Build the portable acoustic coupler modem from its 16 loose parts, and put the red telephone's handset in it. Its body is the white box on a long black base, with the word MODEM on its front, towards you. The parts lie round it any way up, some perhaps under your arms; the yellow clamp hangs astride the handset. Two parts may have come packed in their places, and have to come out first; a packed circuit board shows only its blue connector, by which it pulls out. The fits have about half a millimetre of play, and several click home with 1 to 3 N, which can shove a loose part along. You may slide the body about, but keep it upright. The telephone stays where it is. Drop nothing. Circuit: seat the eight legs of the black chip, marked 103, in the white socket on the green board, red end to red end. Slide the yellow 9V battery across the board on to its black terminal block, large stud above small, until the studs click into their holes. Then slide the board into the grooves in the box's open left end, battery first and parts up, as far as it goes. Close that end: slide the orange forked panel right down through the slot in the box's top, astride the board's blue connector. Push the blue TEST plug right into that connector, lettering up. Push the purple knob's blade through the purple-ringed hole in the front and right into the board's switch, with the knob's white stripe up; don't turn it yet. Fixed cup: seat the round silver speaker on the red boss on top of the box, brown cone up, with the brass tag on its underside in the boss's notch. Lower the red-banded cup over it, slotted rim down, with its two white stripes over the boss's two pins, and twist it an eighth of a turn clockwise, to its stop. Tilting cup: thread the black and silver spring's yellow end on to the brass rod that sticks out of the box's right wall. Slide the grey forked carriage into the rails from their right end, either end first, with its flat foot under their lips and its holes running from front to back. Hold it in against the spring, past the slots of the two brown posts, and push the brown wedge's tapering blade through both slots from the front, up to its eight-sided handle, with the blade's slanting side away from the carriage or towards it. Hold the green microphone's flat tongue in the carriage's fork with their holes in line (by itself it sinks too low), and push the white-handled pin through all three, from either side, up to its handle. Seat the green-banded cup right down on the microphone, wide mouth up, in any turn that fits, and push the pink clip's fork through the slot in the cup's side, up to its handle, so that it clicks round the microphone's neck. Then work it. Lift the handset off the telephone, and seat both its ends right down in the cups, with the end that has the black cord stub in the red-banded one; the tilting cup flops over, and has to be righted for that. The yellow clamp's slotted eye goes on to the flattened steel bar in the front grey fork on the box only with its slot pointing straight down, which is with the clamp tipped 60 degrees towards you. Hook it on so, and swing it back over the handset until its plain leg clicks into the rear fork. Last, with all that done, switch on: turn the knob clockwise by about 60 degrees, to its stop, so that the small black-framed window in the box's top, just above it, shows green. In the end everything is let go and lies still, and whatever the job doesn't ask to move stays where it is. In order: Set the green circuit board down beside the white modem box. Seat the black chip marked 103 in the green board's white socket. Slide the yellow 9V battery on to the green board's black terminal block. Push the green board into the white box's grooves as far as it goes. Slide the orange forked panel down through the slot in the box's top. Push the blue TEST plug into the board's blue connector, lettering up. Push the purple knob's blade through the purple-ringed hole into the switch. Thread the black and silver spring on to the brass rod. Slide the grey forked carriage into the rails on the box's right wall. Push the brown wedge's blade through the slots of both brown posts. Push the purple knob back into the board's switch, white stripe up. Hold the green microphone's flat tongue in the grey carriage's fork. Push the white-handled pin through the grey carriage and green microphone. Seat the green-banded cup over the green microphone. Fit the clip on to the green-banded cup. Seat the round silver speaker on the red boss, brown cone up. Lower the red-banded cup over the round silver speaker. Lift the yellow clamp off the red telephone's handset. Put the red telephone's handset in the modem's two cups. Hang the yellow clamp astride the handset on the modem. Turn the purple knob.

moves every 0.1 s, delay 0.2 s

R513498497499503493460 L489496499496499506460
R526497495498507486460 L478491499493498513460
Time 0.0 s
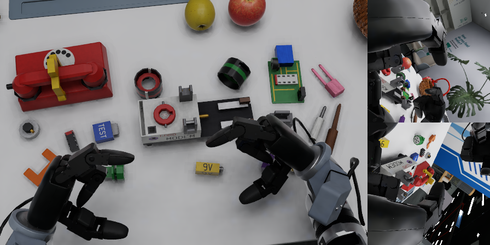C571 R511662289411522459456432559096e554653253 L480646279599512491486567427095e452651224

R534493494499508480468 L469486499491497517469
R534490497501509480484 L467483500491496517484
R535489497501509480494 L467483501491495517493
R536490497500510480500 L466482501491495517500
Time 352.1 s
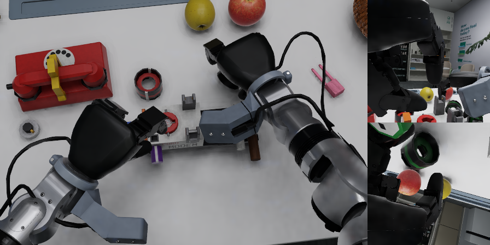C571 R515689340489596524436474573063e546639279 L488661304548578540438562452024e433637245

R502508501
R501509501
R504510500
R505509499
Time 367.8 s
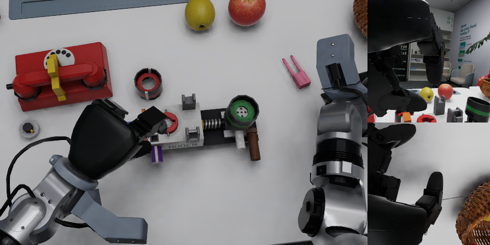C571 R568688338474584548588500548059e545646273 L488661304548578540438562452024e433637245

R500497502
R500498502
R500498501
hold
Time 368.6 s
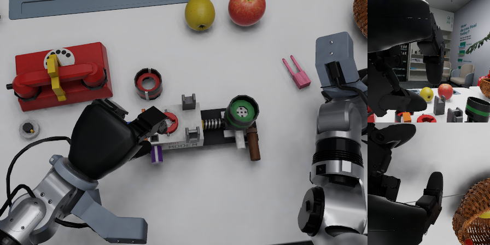C571 R568687339475584549587498549059e545646273 L488661304548578540438562452025e433637245

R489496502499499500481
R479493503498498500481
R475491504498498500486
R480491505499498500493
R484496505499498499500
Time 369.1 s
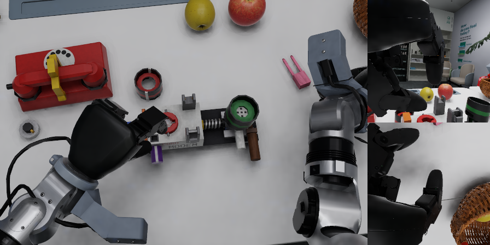C571 R561685340474585546586499550045e543646273 L488661304548578540438562452025e433637245

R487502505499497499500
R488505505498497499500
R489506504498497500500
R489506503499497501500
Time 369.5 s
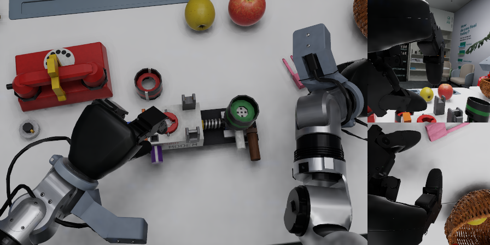C571 R558685341474586545585498552045e541646274 L488661304548578540438562452025e433637245

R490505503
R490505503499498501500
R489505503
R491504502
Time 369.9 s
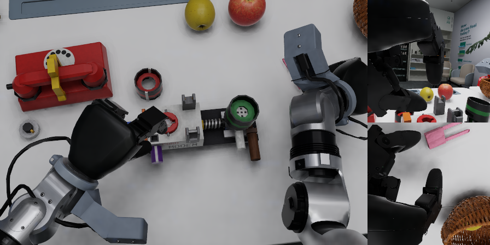C571 R556686342474586543584498554045e540645275 L488661304548578540438562452025e433637245

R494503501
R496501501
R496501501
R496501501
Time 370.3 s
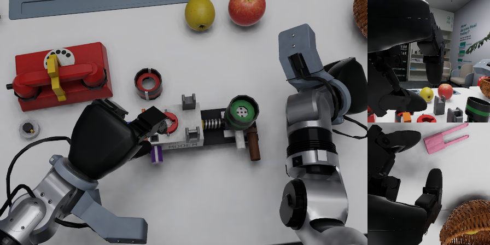C571 R554687342474587542584499555044e539644276 L488661304548578540438562452025e433637245

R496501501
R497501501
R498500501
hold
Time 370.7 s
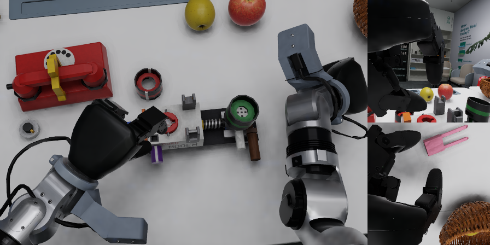C571 R554687342473586542584500555044e539644276 L488661304548578540438562452025e433637245

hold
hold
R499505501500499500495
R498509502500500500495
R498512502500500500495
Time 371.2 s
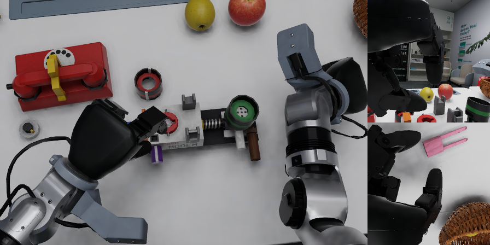C571 R553688342472586542584500555044e539643276 L488661304548578540438562452025e433637245

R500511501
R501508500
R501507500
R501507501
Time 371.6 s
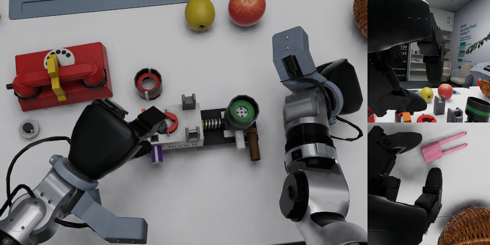C571 R552691343472586542583500555041e539641278 L488661304548578540438562452025e433637245

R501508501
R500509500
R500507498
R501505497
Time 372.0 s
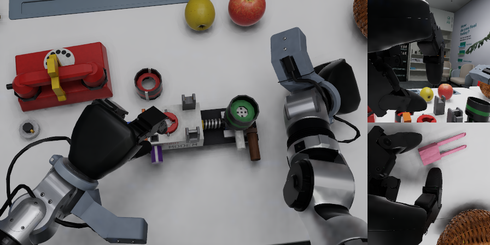C571 R552693344473586543583499555041e540639281 L488661304548578540438562452025e433637245

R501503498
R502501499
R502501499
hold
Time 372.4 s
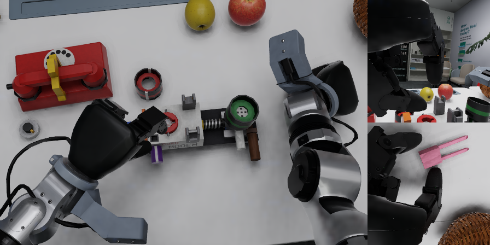C571 R552694343472586542583500556041e541637282 L488661304548578540438562452025e433637245

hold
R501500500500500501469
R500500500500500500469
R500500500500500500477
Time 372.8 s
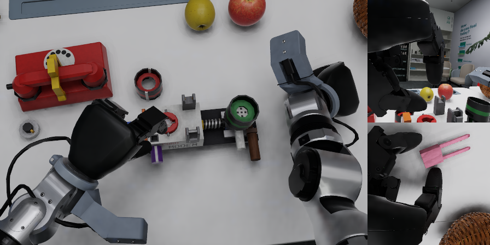C571 R552694343473586542583500555032e541636283 L488661304548578540438562452025e433637245

R499500500500500500490
R499500500499500500490
R499500500499500500490
hold
hold
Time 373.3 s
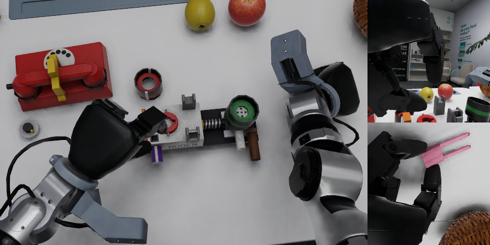C571 R552694344472586542583500555021e541636283 L488661304548578540438562452025e433637245

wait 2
R501499500500499500490 L492508490503501500500
R500498500501497501490 L484516480505503500500
R500497500501497501490 L482518479506504501500
R500495501501496500490 L482518479506505501500
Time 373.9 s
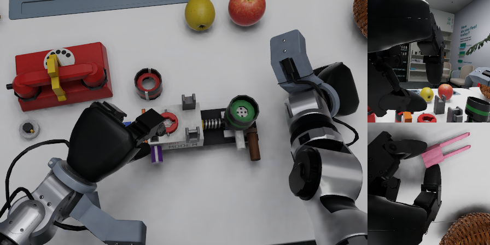C571 R552694343471586542583501556021e541638281 L484664300548577542438564455025e432636242

R500495501500495500490 L481520476506506501500
R500495502501495499490 L482519477505505502500
R500495502501495499490 L490512486503503501500
R500495501501494500490 L496506494
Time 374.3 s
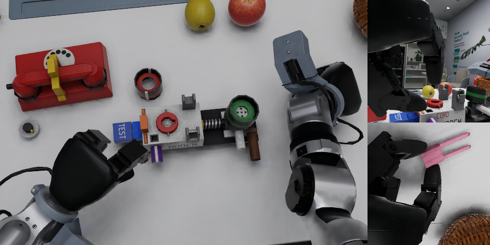C571 R552693343468585541581502559021e541641279 L479669294550574545435566462025e431635239

R500495500501492500490 L499503497
R500493500502491500490 L500503497
R499490499502488500490 L500503498
R500489498502486501490 L500502498
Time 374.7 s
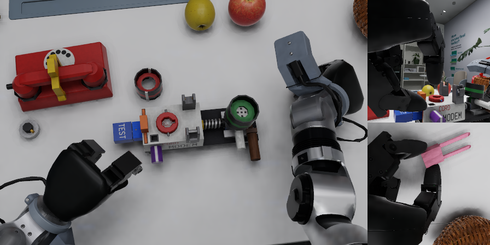C571 R551692342462584538575504566021e542644275 L478670293550574546435567464025e431635238

R499486496503482502490 L500502498
R496485493504479503490
R493483490505477503490
R491482488505476503490
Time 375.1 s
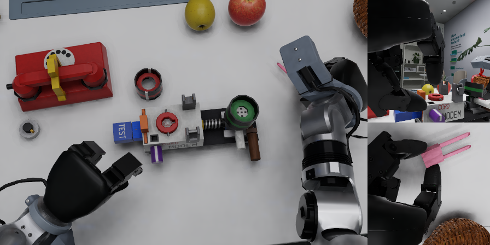C571 R551689340453582532563505578021e546647271 L478670292550574545435566463025e431635238

R491482485505476503490
R491483483505476504490
R490483482505477505490
R490484482504477506490
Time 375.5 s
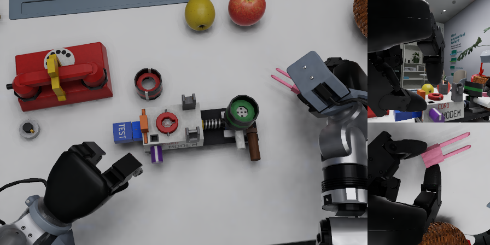C571 R548684333443580520538504592021e552650263 L478670292550574545435566463025e431635238

R491487483504477506490
R493489484504478506490
R495493489503486505490
R497496491503486505490
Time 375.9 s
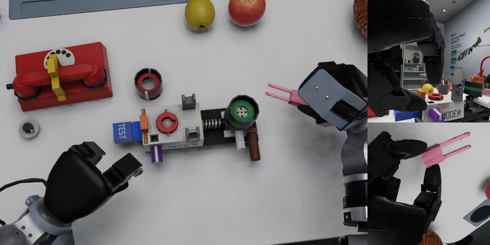C571 R544680326435576506511502599021e557651259 L478670292550574545435566463025e431635238

R498499491502484505490
R499502492503480505490
R497503495503481506490
R498504496502486505490
